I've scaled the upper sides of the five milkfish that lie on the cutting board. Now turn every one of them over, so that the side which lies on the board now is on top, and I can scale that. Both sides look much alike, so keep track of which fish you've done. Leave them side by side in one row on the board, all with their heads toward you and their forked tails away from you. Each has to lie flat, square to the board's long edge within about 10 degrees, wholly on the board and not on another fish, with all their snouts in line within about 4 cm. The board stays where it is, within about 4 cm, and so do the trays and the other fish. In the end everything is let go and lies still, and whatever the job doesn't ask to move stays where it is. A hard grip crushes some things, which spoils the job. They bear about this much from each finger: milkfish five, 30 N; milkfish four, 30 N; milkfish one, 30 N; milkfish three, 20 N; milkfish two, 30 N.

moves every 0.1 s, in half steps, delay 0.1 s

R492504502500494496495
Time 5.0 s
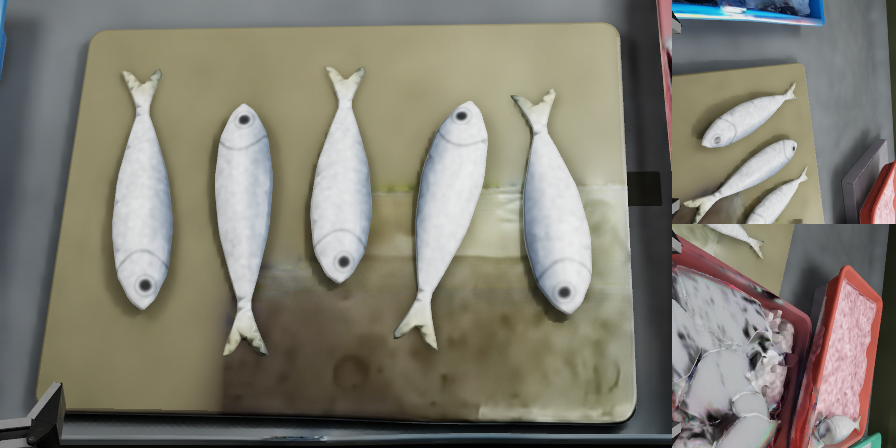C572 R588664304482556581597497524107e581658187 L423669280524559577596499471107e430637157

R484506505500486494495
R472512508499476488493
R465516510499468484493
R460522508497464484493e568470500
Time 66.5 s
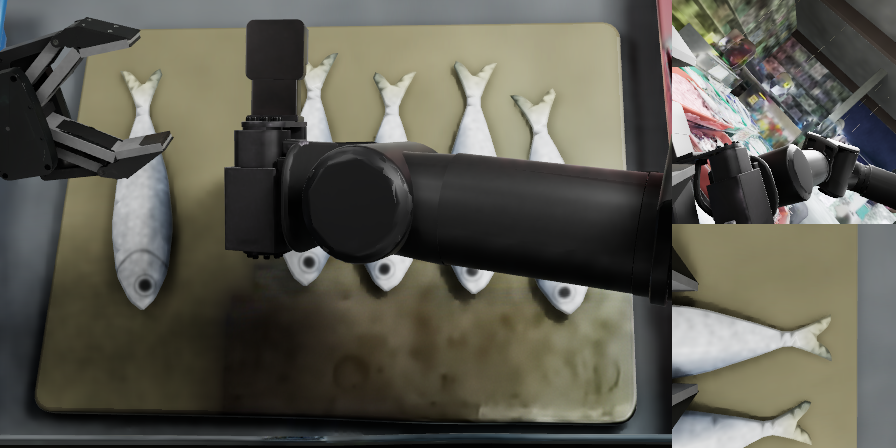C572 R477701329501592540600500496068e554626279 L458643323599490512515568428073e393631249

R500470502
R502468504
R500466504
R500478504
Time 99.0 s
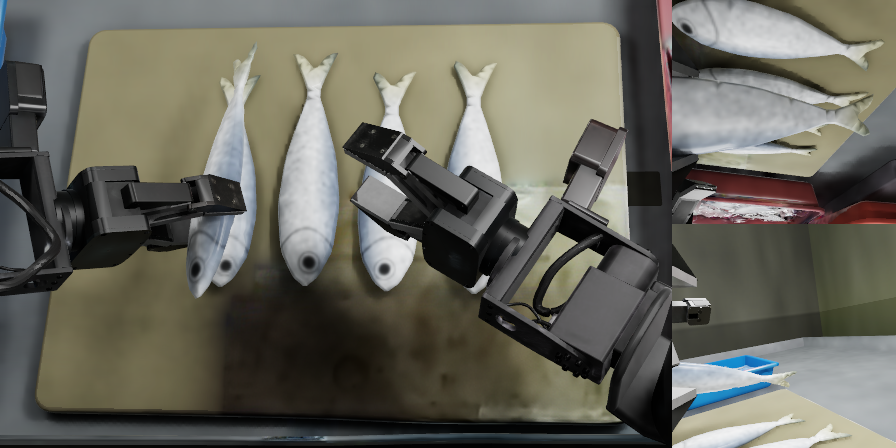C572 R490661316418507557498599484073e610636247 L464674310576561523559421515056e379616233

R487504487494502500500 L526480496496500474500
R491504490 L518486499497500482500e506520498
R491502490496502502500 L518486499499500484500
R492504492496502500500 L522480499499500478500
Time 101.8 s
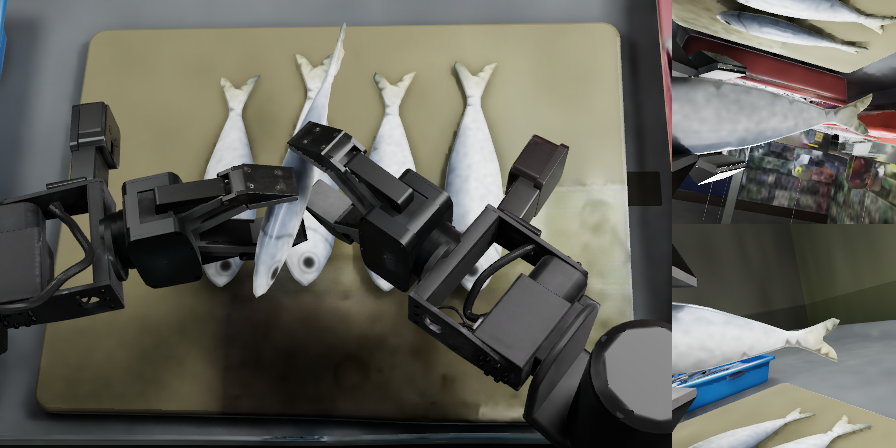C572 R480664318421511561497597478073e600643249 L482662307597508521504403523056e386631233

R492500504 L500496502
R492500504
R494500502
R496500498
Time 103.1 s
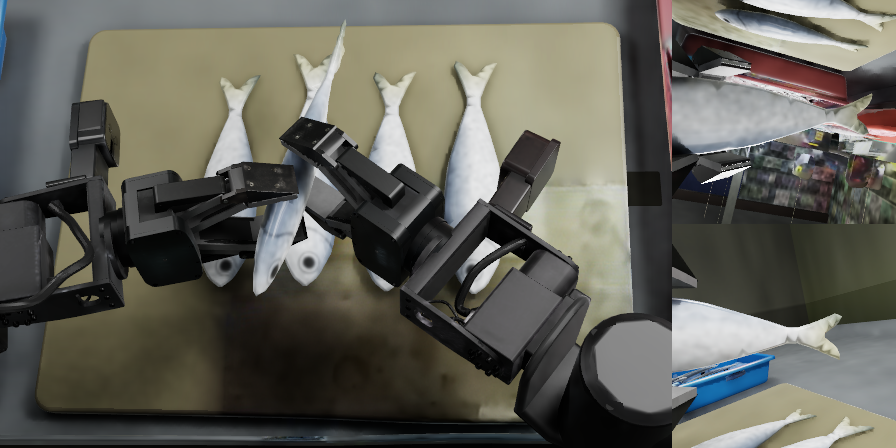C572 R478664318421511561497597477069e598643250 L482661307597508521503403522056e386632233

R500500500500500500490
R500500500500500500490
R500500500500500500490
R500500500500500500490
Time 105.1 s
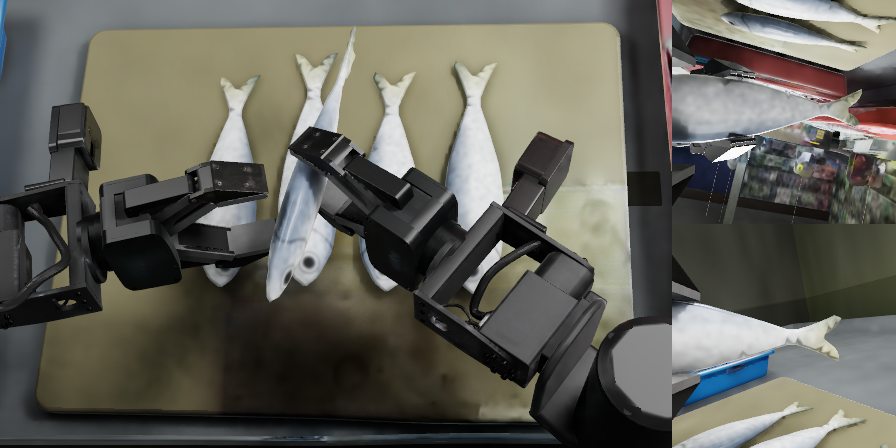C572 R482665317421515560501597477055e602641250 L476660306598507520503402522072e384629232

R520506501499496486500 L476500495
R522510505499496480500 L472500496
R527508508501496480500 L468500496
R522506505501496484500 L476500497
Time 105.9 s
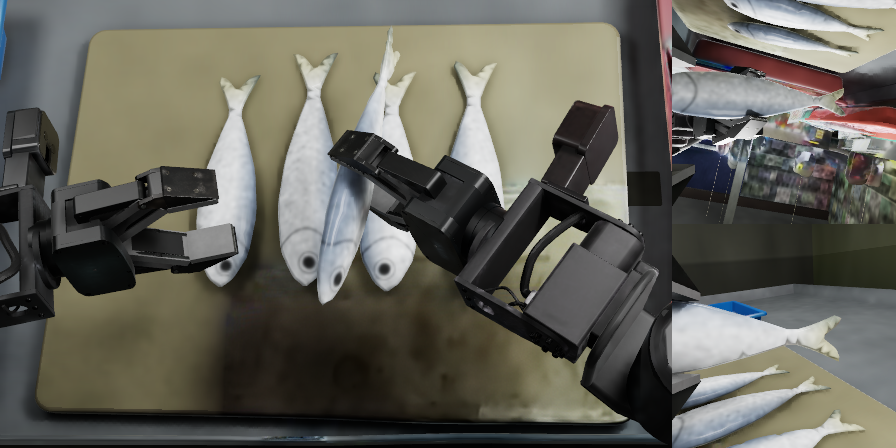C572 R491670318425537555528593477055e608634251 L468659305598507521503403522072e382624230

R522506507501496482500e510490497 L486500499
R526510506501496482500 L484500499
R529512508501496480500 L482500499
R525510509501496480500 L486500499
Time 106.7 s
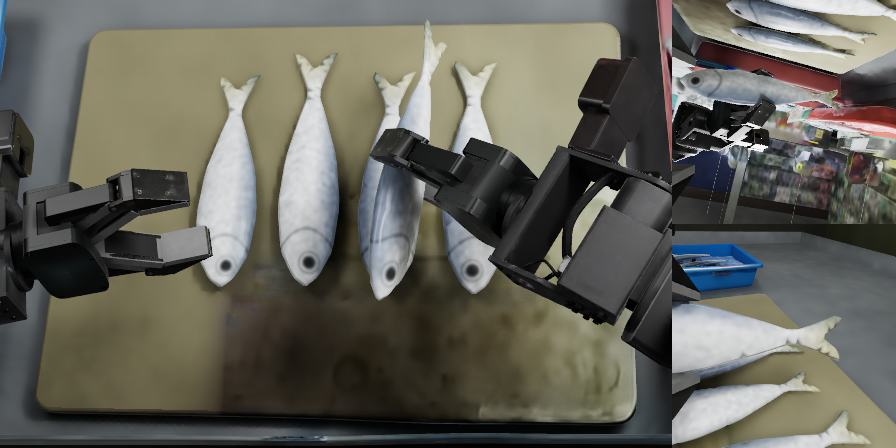C572 R501675320434557550554581479055e612627253 L463659304598507520503403522072e380622230

R527510508501496482500 L484500499
R529512508501496480500 L484500499
R529512510501496478500 L484500499
R525510509501496480500 L486500499
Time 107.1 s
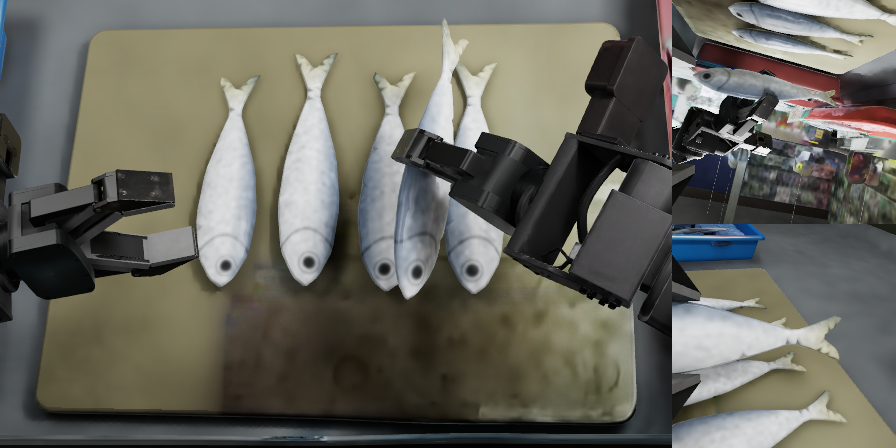C572 R506677322442566548566573481055e613624255 L460658304598507520503403522072e380621230

R525508509501496482500 L486500499
R529510508499496480500 L484500499
R531512510499496478500 L484500499
R527510508501496482500e500498502 L486500499
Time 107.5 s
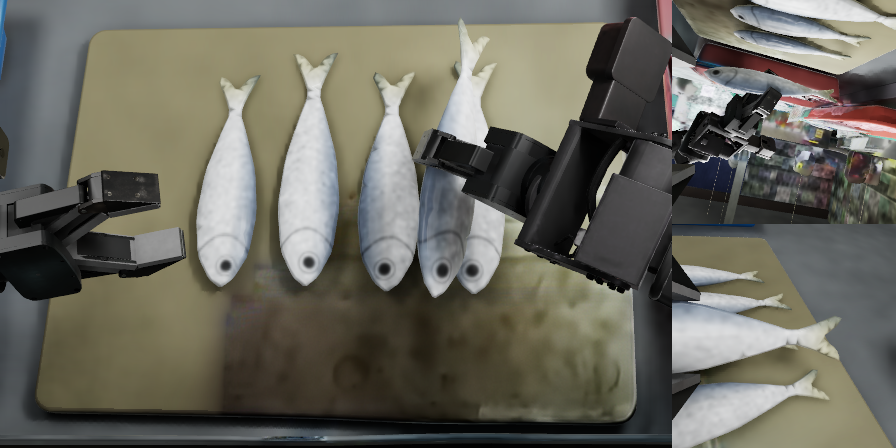C572 R511680323450574545576562483055e613621257 L458658304598507521503403522072e379620229

R525510509501496482500e498500502 L486500499
R526512506499496480500 L484500499
R527512508501496480500 L484500499
R523508509501496482500 L486500499
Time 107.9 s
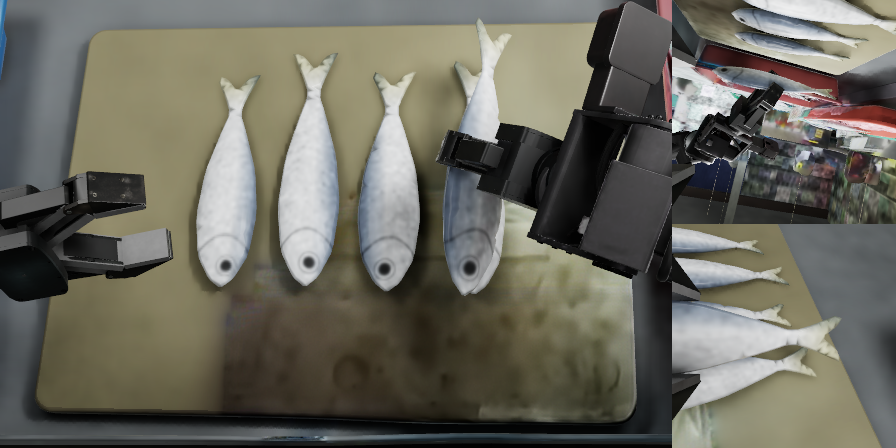C572 R517682324459580544585551485055e612620258 L455657304598507521503403522072e379619229

R522510507499496482500 L486500499
R525510509501496480500 L484500499
R527512510501496478500 L484500499
R522510507499496482500 L486500499
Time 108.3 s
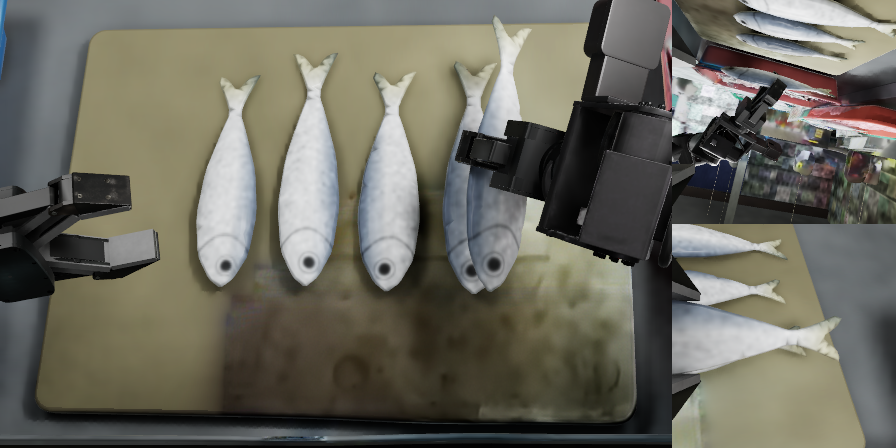C572 R522685325470585543592538488055e611618260 L453657303598507521503403522072e378618229

R523508509501496482500 L486500499
R527510508501494478500 L484500499
R526512506499494478500 L484498499
R525510509501496482500 L486498499
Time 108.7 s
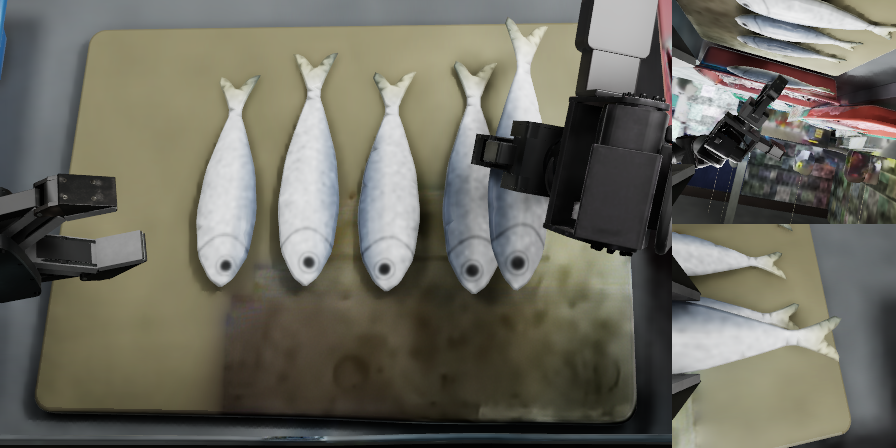C572 R527687326481589541597525491055e610617262 L450657303598507521503403522072e378617229

R523514509501498484500e492506504 L488500499
R520518505499496484500 L488500499
R518522503499496486500 L486500499
R520524505499498486500 L486500499
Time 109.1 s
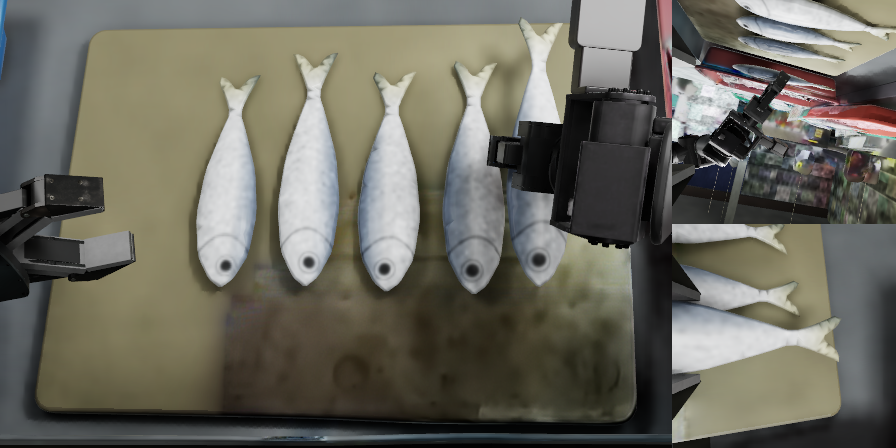C572 R531691327490591541599514494055e608617264 L448656303598507520503403522072e378616229

R520522505499498484500 L488500501
R516524505499498486500 L486500499
R514526505501498488500 L484498499
R516526503501498488500 L484496501
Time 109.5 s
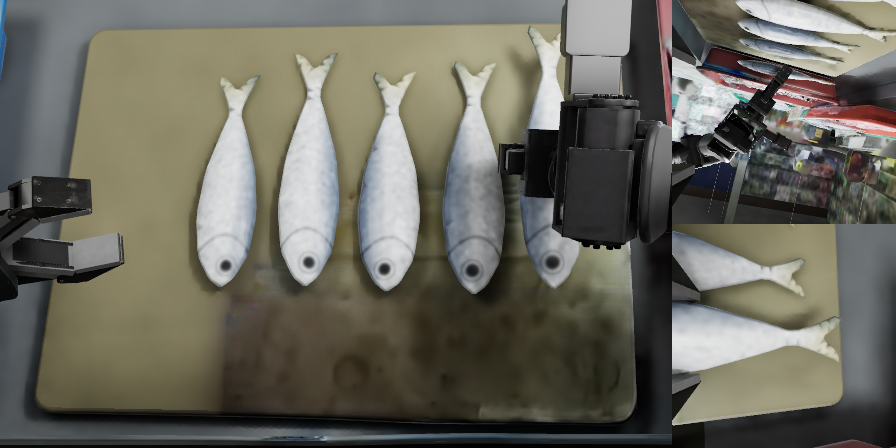C572 R534695328498591541600504495055e606618265 L446656303598507520503403522072e378616229

R512522501499498490500 L486498501
R506522500 L482498499
R502522500 L476496499
R502520498 L478496501
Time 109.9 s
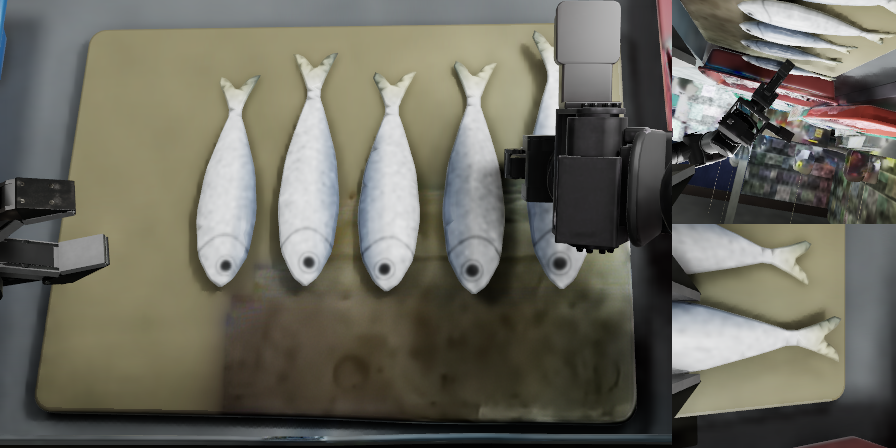C572 R536699329502591541600500496055e604619266 L442656302598508520503403522072e377615229

R502514498 L484496501
R502508498498500500514 L492498500
R500504498498500500514 L496500500
R500504498500500500511e502510494
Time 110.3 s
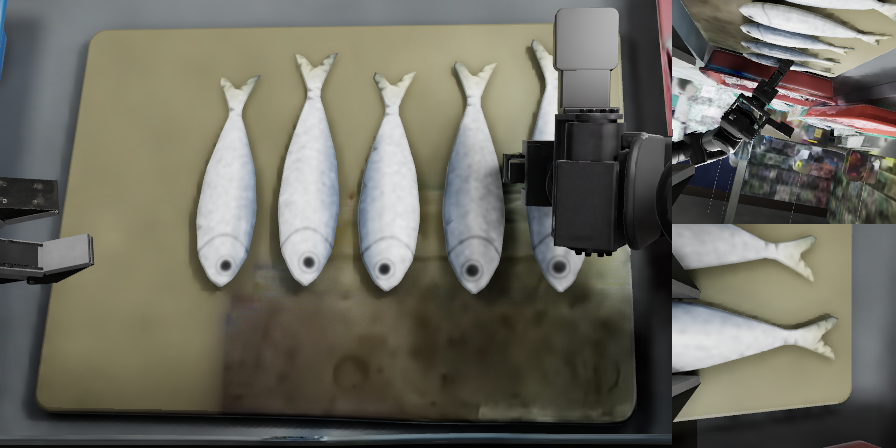C572 R536701329501591540600500496065e604620266 L441655302598508521503403522072e377615229

Re502510494
R502496496
R502482498
R502470502 Le498488506
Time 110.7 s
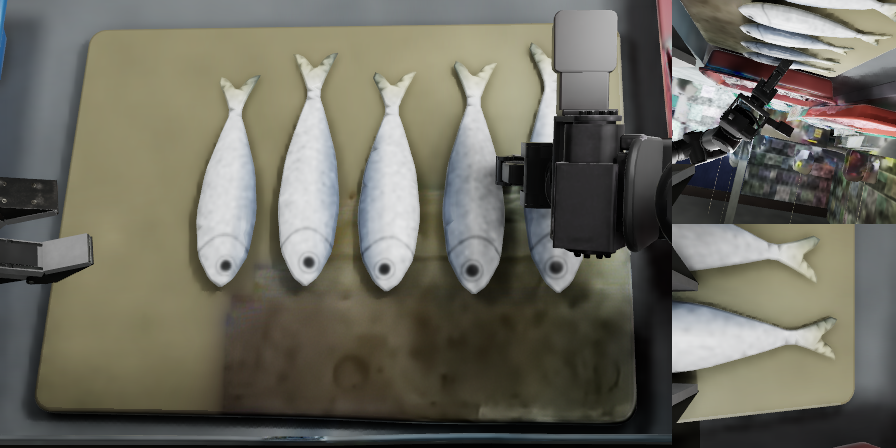C572 R536700328502592540600500496068e604620266 L440655302598508521503403522072e377614229

R502466504 Le496488506
R502466504
R500480504
R504480504
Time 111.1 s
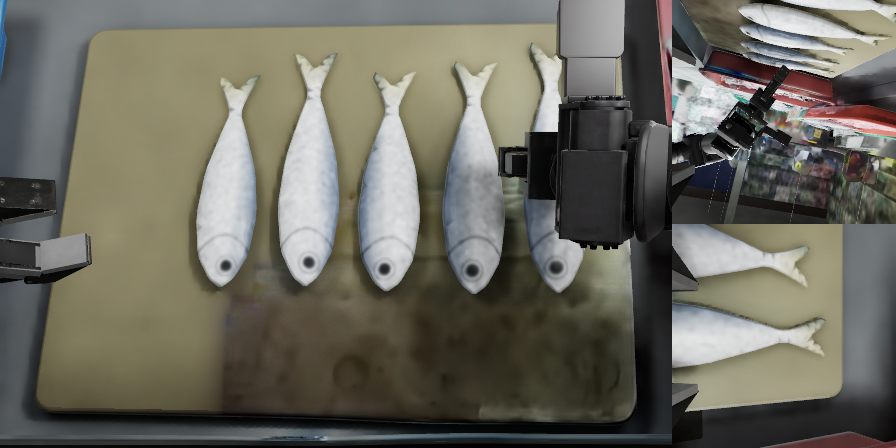C572 R536695328501591540600500496068e606618266 L440655302597508521503403522072e377613229

R508476502
R512468503
R512468503
R512468503
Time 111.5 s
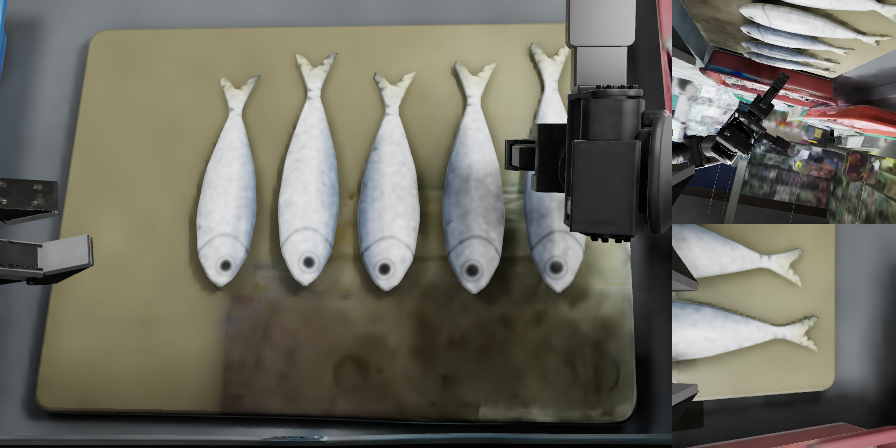C572 R538690328501592540600500496068e608616265 L440655302598508521503403522072e377613229

R510472503
R508474504
R508476502
R506480504
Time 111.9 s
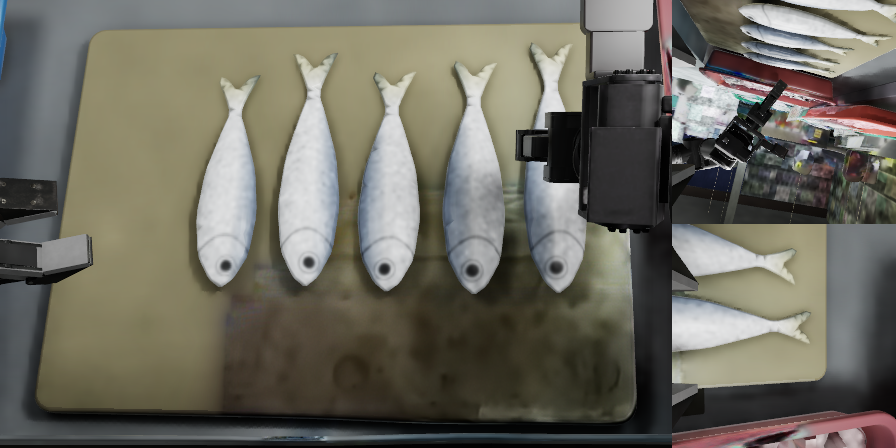C572 R539685328501592540600500496068e609613264 L440655302598508521503403522072e377613229

R508484504
R508484502 Le498490506
R508484502 Le498490506
R506484504
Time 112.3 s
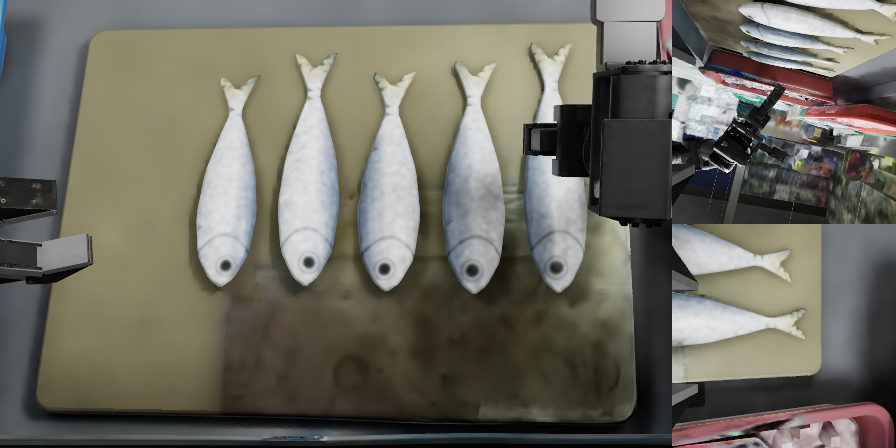C572 R540683328501592540600500496068e611612264 L440655302598508521503403522072e377612230

R506486504
R508488502
R506488502
R506488502
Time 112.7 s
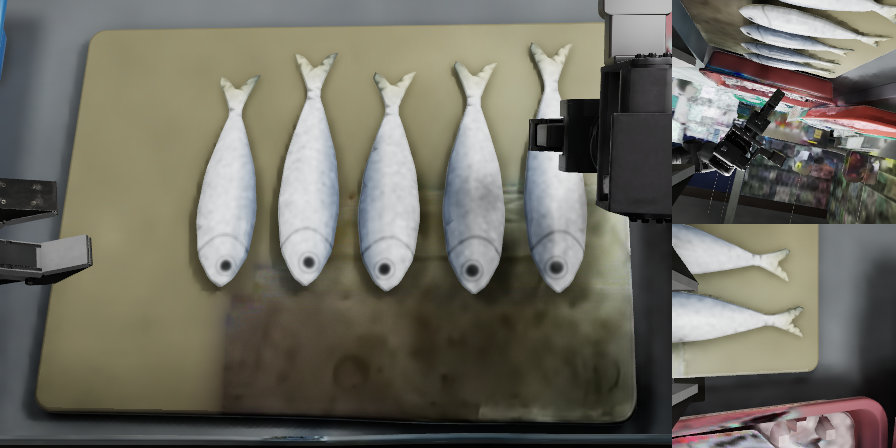C572 R541681328501592540600500496068e612611263 L440656302598508520503403522072e377612230

R506488504
R506488502
R506488502
R506488502
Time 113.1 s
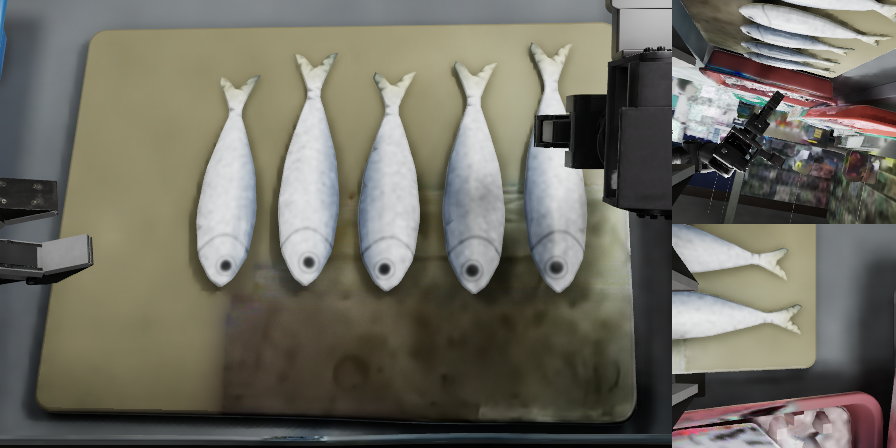C572 R542679328501592540600500496068e612610263 L440655302598508521503403522072e377612230

R506488504
R506488504
R506488502
R506492502e504484500
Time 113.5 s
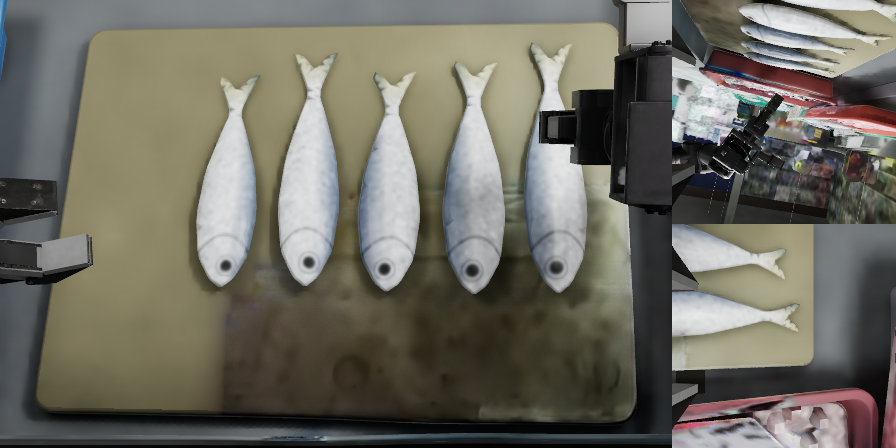C572 R543677328501592540600500496068e613609263 L440655302598508521503403522072e377612230

R502494502e502486502
R502496502
hold
hold
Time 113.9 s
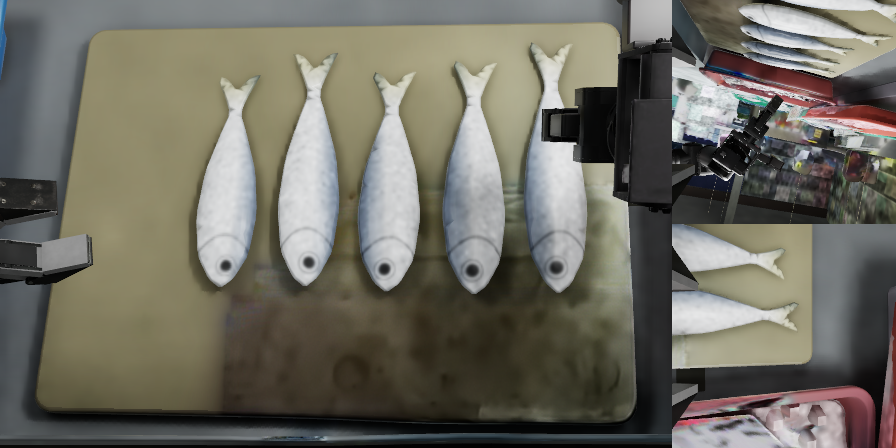C572 R543676328501591541600500496068e613607263 L440655302598508521503403522072e377612230

hold
hold
hold
hold
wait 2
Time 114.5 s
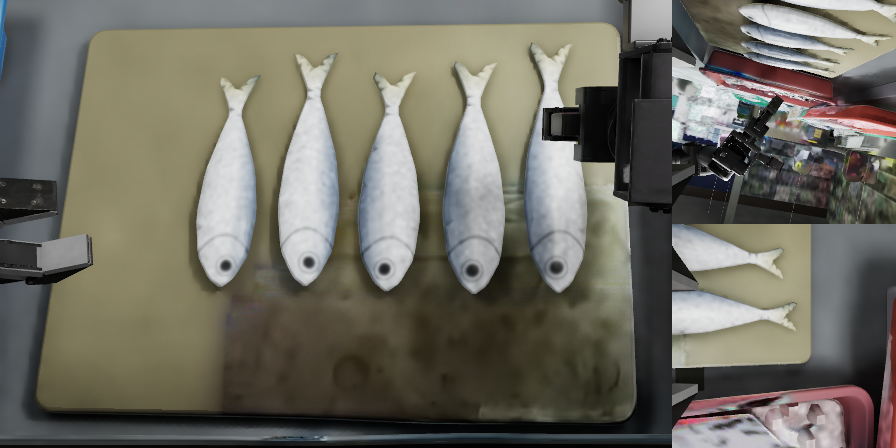C572 R543676328501591541600500496068e613607263 L440655302598508521503403522072e377612230

hold
hold
hold
hold
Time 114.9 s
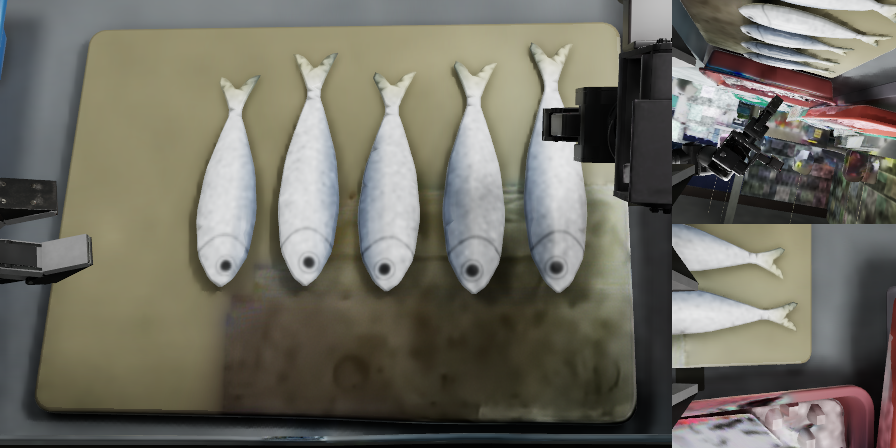C572 R543676328501591541600500496068e613607263 L440655302598508521503403522072e377612230

hold
hold
hold
hold
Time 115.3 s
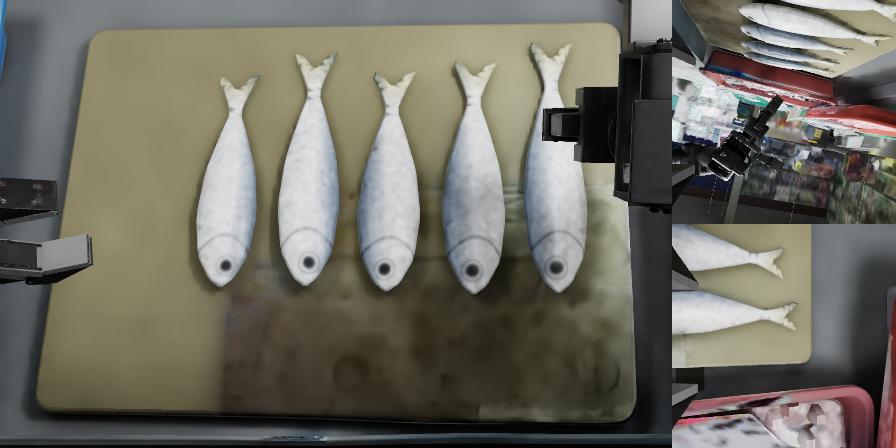C572 R543676328501591541600500496068e613607263 L440655302598508521503403522072e377612230

done
